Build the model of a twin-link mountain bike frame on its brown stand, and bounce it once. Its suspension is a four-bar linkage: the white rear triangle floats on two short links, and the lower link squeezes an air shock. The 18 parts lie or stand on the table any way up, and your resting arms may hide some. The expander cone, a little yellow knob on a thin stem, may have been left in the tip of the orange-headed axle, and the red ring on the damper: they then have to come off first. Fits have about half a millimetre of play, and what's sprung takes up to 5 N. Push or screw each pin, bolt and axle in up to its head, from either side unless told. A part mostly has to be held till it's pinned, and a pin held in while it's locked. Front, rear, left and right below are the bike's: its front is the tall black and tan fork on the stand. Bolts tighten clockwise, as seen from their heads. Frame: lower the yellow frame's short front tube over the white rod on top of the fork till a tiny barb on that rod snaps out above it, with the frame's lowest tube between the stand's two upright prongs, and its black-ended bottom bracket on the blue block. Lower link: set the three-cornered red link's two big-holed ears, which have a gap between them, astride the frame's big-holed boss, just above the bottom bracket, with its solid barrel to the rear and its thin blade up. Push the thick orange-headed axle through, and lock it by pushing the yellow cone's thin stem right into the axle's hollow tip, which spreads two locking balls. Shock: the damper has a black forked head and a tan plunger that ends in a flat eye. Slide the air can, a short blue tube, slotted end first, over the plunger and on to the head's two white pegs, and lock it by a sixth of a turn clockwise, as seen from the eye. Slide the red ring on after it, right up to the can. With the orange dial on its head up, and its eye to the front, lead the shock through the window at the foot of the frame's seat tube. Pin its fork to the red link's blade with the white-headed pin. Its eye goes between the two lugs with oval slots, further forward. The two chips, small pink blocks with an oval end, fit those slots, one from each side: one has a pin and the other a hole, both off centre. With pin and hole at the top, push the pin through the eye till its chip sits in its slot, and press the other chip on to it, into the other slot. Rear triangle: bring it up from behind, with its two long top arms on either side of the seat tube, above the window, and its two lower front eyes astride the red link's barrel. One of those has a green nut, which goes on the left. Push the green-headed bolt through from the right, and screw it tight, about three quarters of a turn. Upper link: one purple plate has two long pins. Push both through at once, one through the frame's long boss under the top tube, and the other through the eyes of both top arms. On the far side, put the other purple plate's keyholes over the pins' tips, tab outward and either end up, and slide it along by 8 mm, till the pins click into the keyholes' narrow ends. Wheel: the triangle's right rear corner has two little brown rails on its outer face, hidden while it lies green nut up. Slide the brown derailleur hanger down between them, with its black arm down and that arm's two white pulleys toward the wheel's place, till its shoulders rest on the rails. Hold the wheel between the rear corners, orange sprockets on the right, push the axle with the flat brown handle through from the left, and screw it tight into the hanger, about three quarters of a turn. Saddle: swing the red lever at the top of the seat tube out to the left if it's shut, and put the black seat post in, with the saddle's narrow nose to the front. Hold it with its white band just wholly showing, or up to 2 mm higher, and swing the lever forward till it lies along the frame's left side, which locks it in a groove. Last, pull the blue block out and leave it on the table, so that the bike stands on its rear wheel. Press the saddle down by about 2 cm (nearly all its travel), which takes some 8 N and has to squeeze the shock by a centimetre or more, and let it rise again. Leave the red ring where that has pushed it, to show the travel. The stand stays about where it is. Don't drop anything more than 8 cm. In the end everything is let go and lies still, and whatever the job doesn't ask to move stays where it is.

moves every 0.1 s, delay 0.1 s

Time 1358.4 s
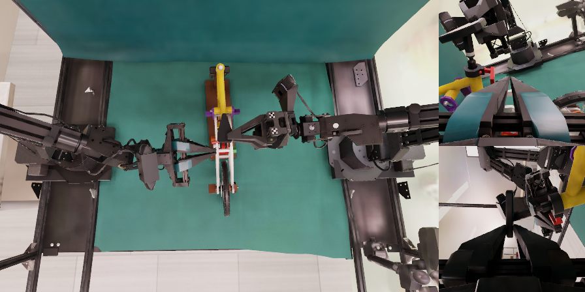C577 R505612277401497489497600503008 L500631273600500507506539408000

R498511507500502497493
R498511507500502497493
R498511506
R498511506
R498511506
R499511506
R499511506500501498493
R500511506
R500512506
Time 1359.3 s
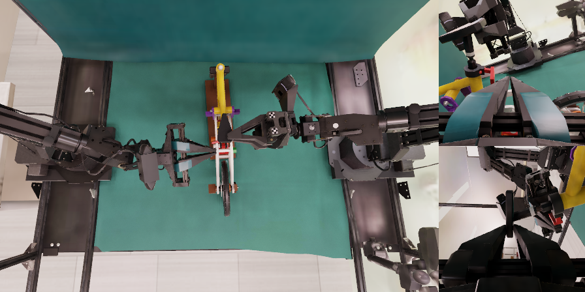C577 R505612277401497489496600503008 L500631273600500507506539408000

R500511506
R500510506500501498493
R500510506
R500510506
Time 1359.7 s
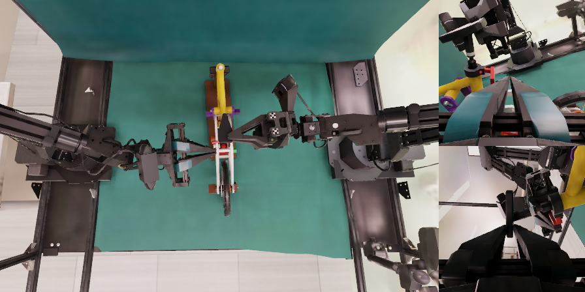C577 R506612277401496488495600503008 L500631273600500507506539408000

R499510507500502498493
R499510506500502498493
R499511506499502497493
R499510506500502497493
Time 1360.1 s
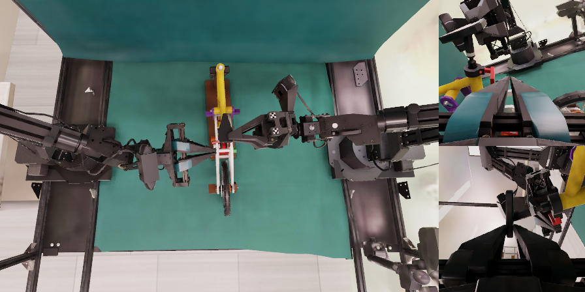C577 R506612278401495488495600503008 L500631273600500507506539408000

R499509506500502497493
R499509505
R499508505
R499508505
R499509505
R499509505500500497493
R499508506
R500507506499499497493
